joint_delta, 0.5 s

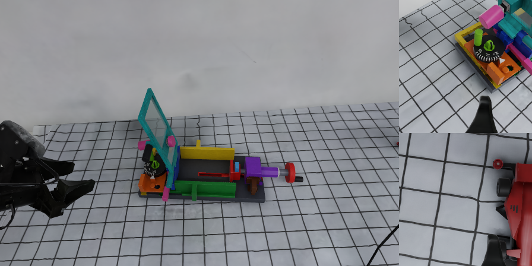R joints -38 123 -98 24 56 -60, 420 -557 84, 38 8 -92, 16 -99 -2, 47. L joints 34 66 -39 -59 62 99, 276 273 206, 60 -49 -63, -63 -77 0, 58. Camera 24 39 577, 69 2 -72, -1 -100 -4

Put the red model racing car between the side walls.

R482498496486498514501 L500500500498500500501
